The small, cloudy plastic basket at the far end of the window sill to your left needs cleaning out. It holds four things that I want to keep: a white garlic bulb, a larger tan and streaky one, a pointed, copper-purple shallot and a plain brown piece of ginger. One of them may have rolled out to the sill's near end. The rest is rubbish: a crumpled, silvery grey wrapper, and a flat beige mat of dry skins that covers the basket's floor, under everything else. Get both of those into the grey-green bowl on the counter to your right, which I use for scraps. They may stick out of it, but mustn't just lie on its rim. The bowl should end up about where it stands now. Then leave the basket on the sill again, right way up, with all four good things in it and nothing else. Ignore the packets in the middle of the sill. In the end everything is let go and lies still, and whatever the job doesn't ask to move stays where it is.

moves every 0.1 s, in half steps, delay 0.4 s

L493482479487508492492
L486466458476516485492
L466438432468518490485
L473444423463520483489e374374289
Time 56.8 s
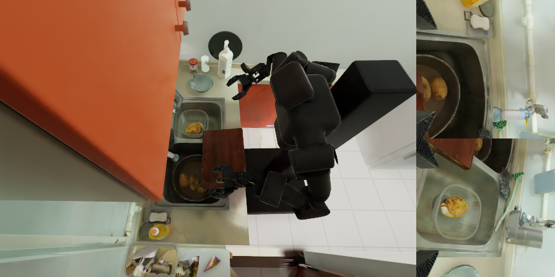C562 R528740452423560479474501597108e660693443 L500741310420559509512500599108e618727287

L474434413459524479485e377322285
L473432407456524476490e387288308
L471436407457520478486e409288365
L473446425463516483490
L480454444469518482486
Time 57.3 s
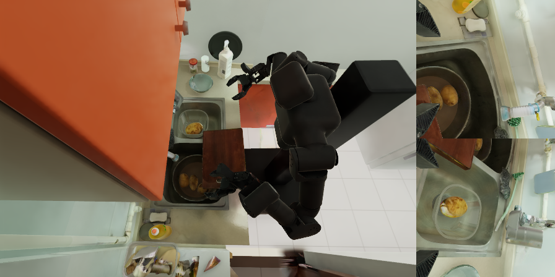C562 R528740452423560479474501597108e660693443 L498735305428569510527514595092e599718267

L480452444470520484490e442398488
L478450446470520486486e455386494
L478450442468520484490
L479450434463522481486e477350505
L479444418457524478490e484336512
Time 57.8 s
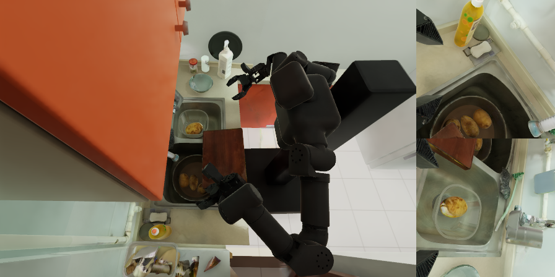C562 R528740452423560479474501597108e660693443 L493722286445584497551536578071e577675240

L480438398450526473486e491330519
L482430381443528469490e497332525
L483424363437528468486e510332527
L490426372448520477491e521358523
L496426371448518475494e530360528
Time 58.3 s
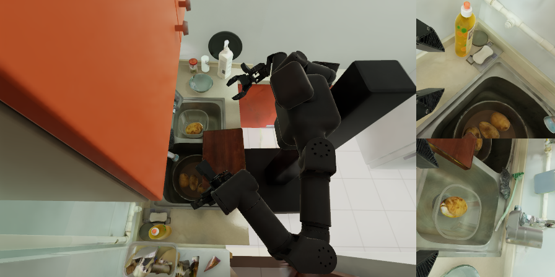C562 R528740452423560479474501597108e660693443 L489717283451587493565542563053e570656241

L496430367450518477494e537370531
L492440372455518478495e535386534
L492460382461516479492e527412533
L487478403468512484495
L485498423473514483492
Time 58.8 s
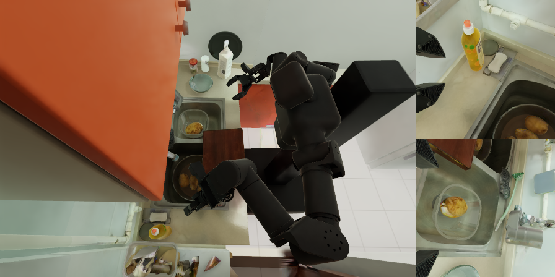C562 R528740452423560479474501597108e660693443 L484710270460589478579545541039e568637245

L484502431475516483494
L493504452482510488500e492500503
L495502462487506492494e493510495
L494510469489506491495
L494506469489506491500
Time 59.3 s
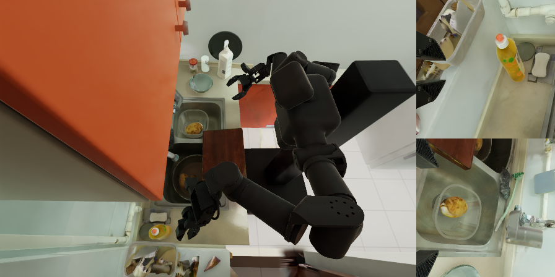C562 R528740452423560479474501597108e660693443 L479704245469584456592539510028e570619252

L496506474489506491500
L497504476491504493500e499516490
L500504484495504495500e502524484
L499508490497502496500
L496502488495504497500
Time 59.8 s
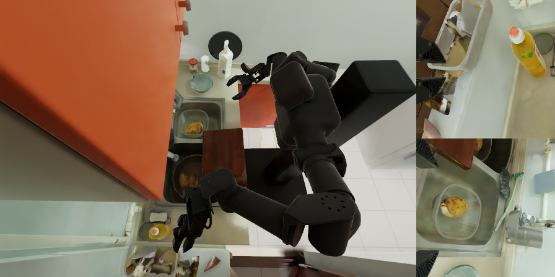C562 R528740452423560479474501597108e660693443 L477704238471581449594534501022e569619253

L498502486495504497500e501514492
L498502486495502497500e502520488
L499504492
L500504498
hold
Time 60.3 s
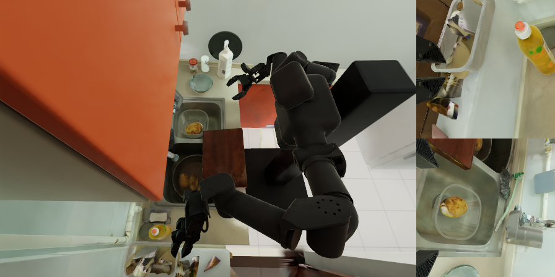C562 R528740452423560479474501597108e660693443 L476704234472579445595531496022e568621252

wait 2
L498524484
L494546471
L492550469
L490544471e490542483
L489532477e494542483
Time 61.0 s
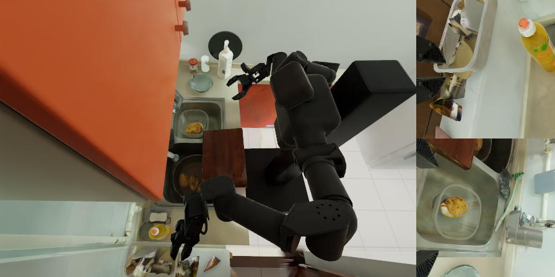C562 R528740452423560479474501597108e660693443 L475705232472578445595530495022e568624250

L496528484
L497514494500500498478
L502514500500500498478
L506514501500500498486e499510496
L510516503
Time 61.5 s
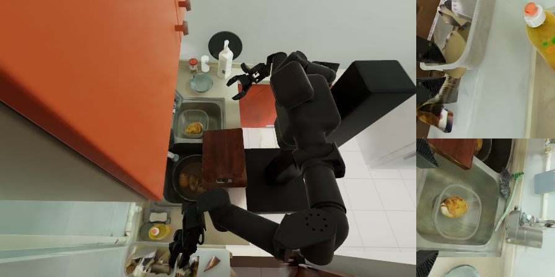C562 R528740452423560479474501597108e660693443 L473714225472578444595530495022e566631247

L510516503
L510516503
L510474513
L509432523
L498440516
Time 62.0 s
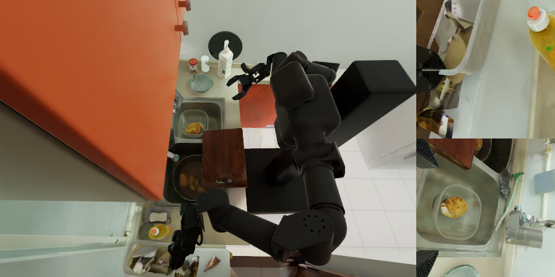C562 R528740452423560479474501597108e660693443 L471713224471577443595532494002e566632247

L488466504e508500497
L496492501e505510493
L496496503
L496494501
L496494501
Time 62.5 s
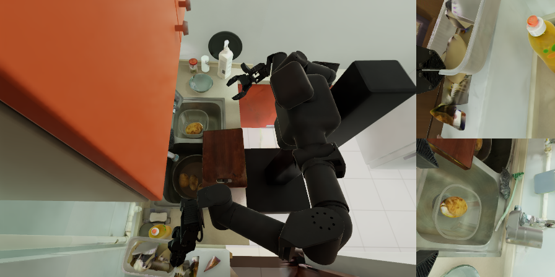C562 R528740452423560479474501597108e660693443 L473706227473578444596529495002e568629248

L496494501
L496494501
L498496500
hold
hold
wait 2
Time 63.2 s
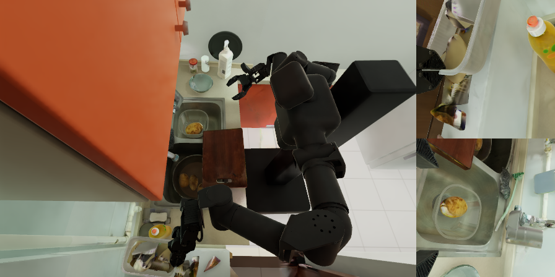C562 R528740452423560479474501597108e660693443 L473706227473578444595529495002e569630247

L516500526504500499498
L533502550506500499498
L541504561508502499498
L541506561508502501498e522524483
L541504561506500501498e518530481
L539506565508500501498
L539512563506502501498
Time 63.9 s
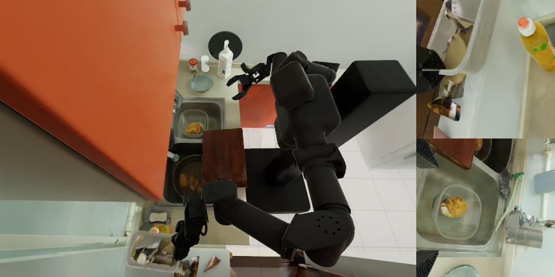C562 R528740452423560479474501597108e660693443 L477705234472580446595530495002e570630246

L541516561506502501498
L543520561506502499498
L540526559510504497498e503528490
L540532557513504494498e506538485
L542538557518504496498
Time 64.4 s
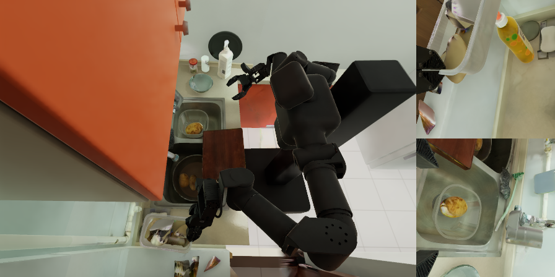C562 R528740452423560479474501597108e660693443 L487707249471582451595532497002e574635243

L540538555516506496498
L540540553515506494498
L539540551515504494498
L537542551516504496498
L537544551514506496498
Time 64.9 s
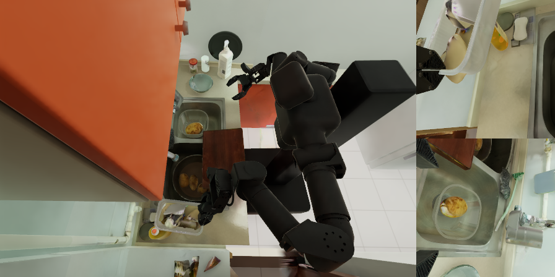C562 R528740452423560479474501597108e660693443 L497714263472587460595530498002e575641241

L539546551513506494498
L539546551515506494498
L539546549516506496498
L541544549516504496498
L541546551513504494498
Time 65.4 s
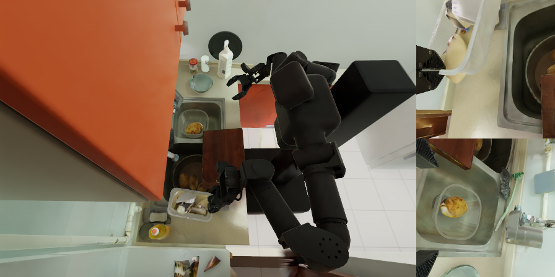C562 R528740452423560479474501597108e660693443 L506723276474593473596527498002e576647240

L539544551513506494498
L539544551513506494498e498530498
L541544551516504496498
L544548553515506494498
L543546551515506494498
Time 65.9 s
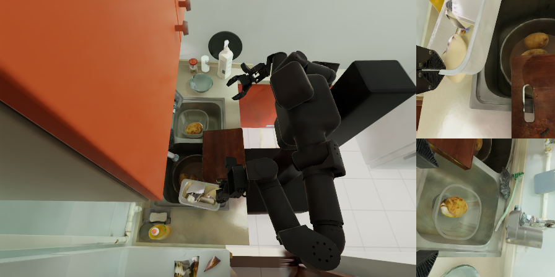C562 R528740452423560479474501597108e660693443 L516734288476596486597524498002e575654239

L538540553515506494498
L540536559515506494498
L537534562516506496498
L535532562516504496498
L535530566515504494498
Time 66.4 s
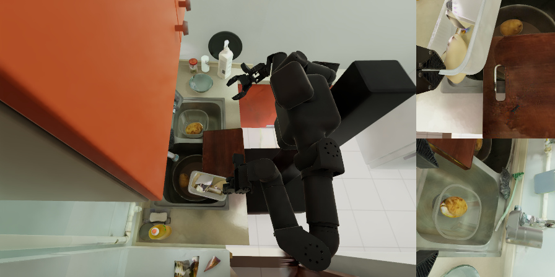C562 R528740452423560479474501597108e660693443 L525745300479598500598521497002e574660239

L533526566515504494498
L529522567517502494498
L528520571517500494498e468514515
L528520571518500496498e464514519
L522514572518500496498
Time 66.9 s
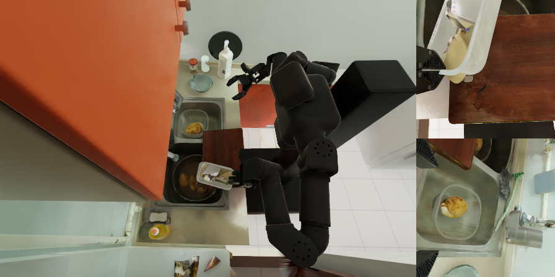C562 R528740452423560479474501597108e660693443 L533753316483598513598518496002e568665241

L526512571517500494498
L526510573517500494498
L524510573517498494498
L525510575517500494498
L525508575515500494498
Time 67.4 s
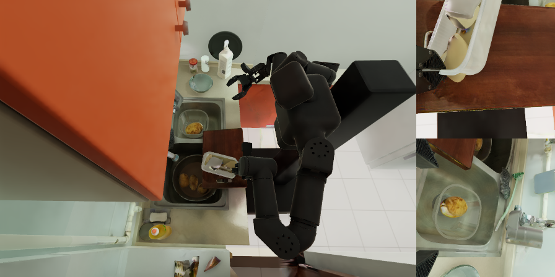C562 R528740452423560479474501597108e660693443 L539757333487595527599514499002e560670245

L524506573515500494498
L525506575517500494498
L525508575517498494498
L526508573519498491498
L524508573521500491498
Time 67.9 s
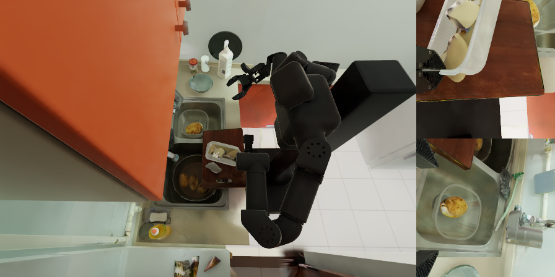C562 R528740452423560479474501597108e660693443 L545759352491591541600510501002e552679252

L519514562529500488498
L519518552536498485498
L516518528536496485498
L519512520536498483498
L515508518538498483498
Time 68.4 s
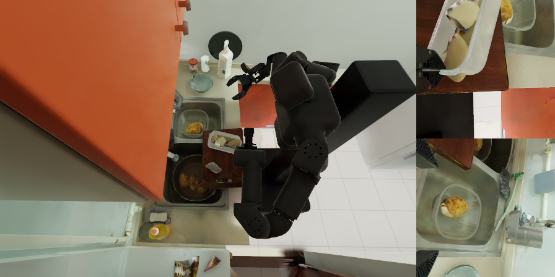C562 R528740452423560479474501597108e660693443 L548760371494581559600505502002e552687256

L515508518538498485498
L514508516536498485498
L516508516536498483498
L515508518538498485498
L515508520538498485498e523554521
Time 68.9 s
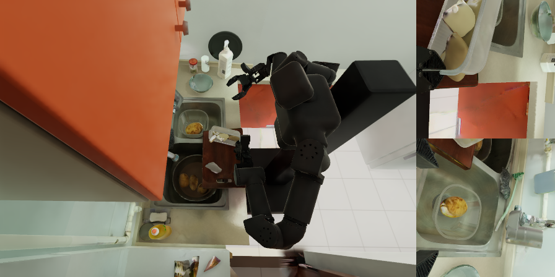C562 R528740452423560479474501597108e660693443 L548761379500556583600494504002e564690250

L517506532523500489498e511548525
L515504546509498493498
L516496556
L516492556
L516460546486502502498
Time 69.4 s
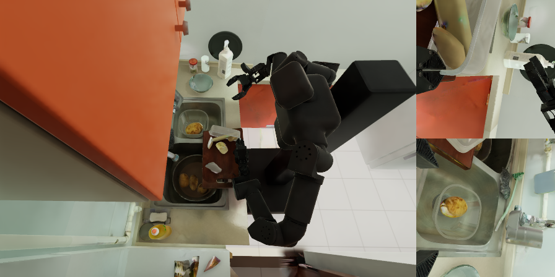C562 R528740452423560479474501597108e660693443 L549761383503530595599484502002e568698252

L513428539473502506498
L506402531473504512498
L506398527475506511498e441480524
L504436518487504508498e466494519
L502464514
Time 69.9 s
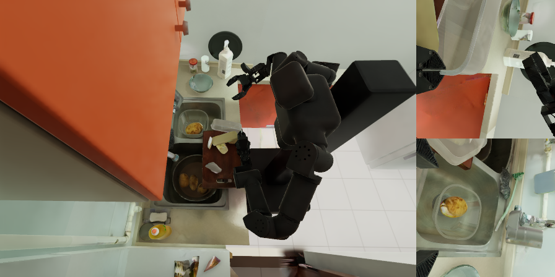C562 R528740452423560479474501597108e660693443 L552756396503539592598483505002e563702258

hold
L504498501
L504498501
L504498501
L504498501
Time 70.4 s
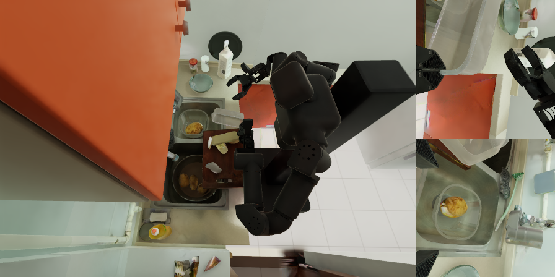C562 R528740452423560479474501597108e660693443 L552744399502549587599489504002e555698260

L504498501
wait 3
R498502488506484503500 L494500471493508511498
R496504474513470506500 L486500441485516522498
R500512468517466506500e499446569 L478500428482520529498
R499514466517464506500e492446576 L480498430482522531498
R504518467516462502500 L482500428482522531498
R502514467515464504500 L480500428482520529498
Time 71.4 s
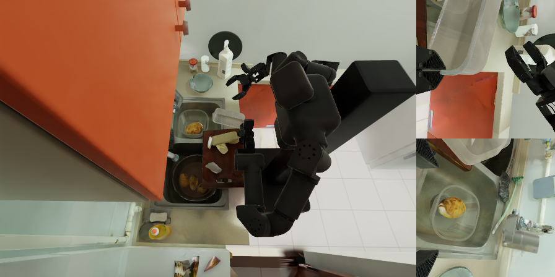C562 R528739450423559476467496594108e660691445 L553743395503552585600494500002e556695258

R500510468515464506500 L480500426482520529498
R500510468515464506500 L480500426482520529498
R498510470517464506500 L482500428482520527498
R498510470517464506500 L482500430482520527498
R496508468515464508500 L480498430482518529498
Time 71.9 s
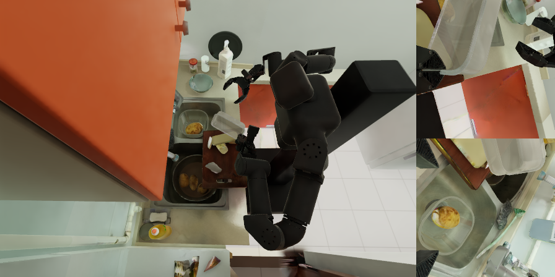C562 R527741442430559461440480577108e657683460 L548744377503565576596519480002e560682249

R496508468515464508500 L482500428482518529498
R496508470517464506495 L484500428482520527498
R496508470517464506495 L482500426482520527498
R496506470517464508495 L478500426482518529498
R496508470517464508500 L477504424482516527498
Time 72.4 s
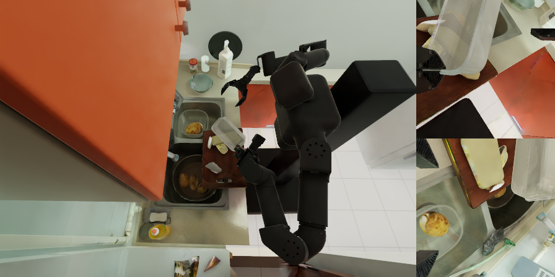C562 R526743434441562449421466550108e649681471 L543743359497577564583538458002e572672241

R496508468515464508500 L479502424482518527498
R496508468515464508500 L477502422482518529498
R496508470517464506500 L475500423480518529498
R496506470517464506500 L475500423480518529498
R496506470517462508500 L473498423482518529498
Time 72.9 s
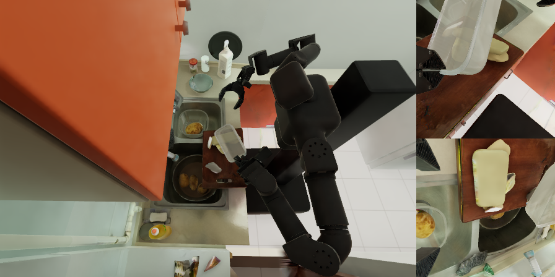C562 R525745425456568441412454513103e636680483 L539743340487584552559549436002e591664237

R496508470517462508500 L471498423482516529498e547460506
R496508470517464508500 L471498423482516529498e542458508
R496506470517464508500 L482504426482518527498
R496506470517464508500 L482510432482518529498
R496508470517462508500 L484516440482518529498
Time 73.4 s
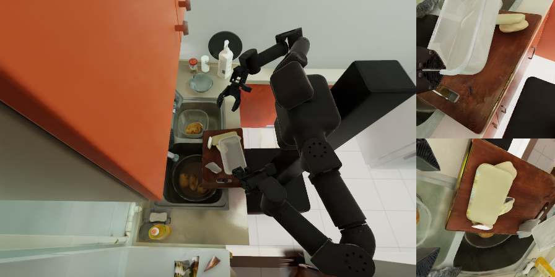C562 R525747419470574440416449481103e621678492 L535743323474587543535550421002e605659237

R496506470517462508495 L492536457482518527498
R494506473517464508495 L496550468482518527498
R496508472517464508500 L502544486488514518498
R496510472517462508500 L505534493493508511498
R496508472517462508500 L499516496497504506498
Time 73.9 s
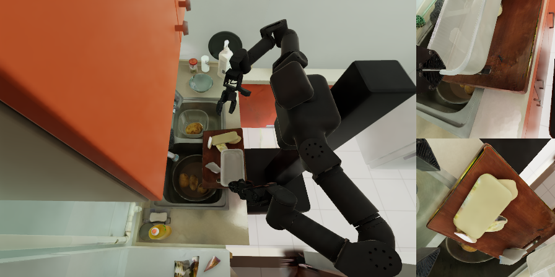C562 R524748411483581444431450448103e599670498 L530746307458584534506541409002e614652239

R496508474519462507500 L502506498
R496506472519462507500 L496500499
R496506470517464508500 L496500499
R494508471517464508500 L496500499
R496508470517462508500
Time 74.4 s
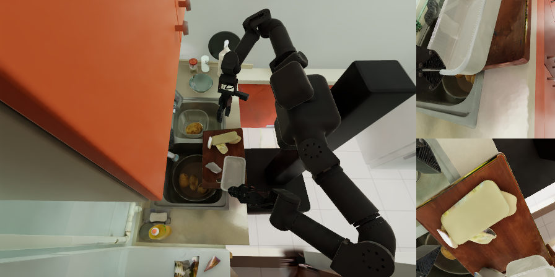C562 R523750403496589454459457420098e570655494 L530754304450581532492532406002e615652239

R494506471517462508500
R494506473515466506500
R496504482509478505500
R498504486509482505500
R498504488509482505500
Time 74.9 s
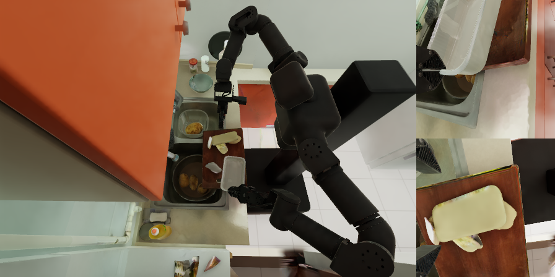C562 R522752396502594467487467406098e551645484 L530754304450581532492532406002e614652239

R498502484508482503500
R496504488508486503500
R497502492504490501500
R499502492504490501495
R497502490505488503495
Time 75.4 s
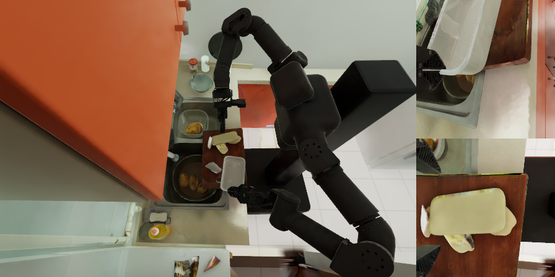C562 R521753392503597476508476403098e541641473 L529754303450581532492532406002e614652239

R498502488506486503500
R497502492504490501500
R497500496
hold
hold
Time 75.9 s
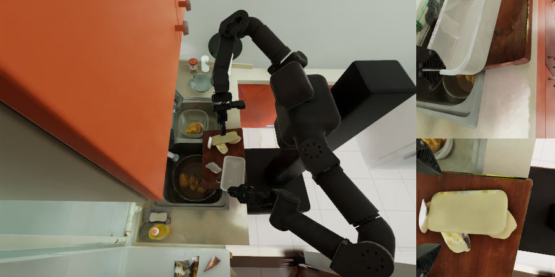C562 R521753390504598481518481404095e537640468 L529754303450581532492532406002e614652239

hold
R524518497491502493500 L500506500
R548536495484502486500 L502512498
R565548501483504482500 L504518499
R560550498486504484500 L504522499
R552552495486504486500 L504524499
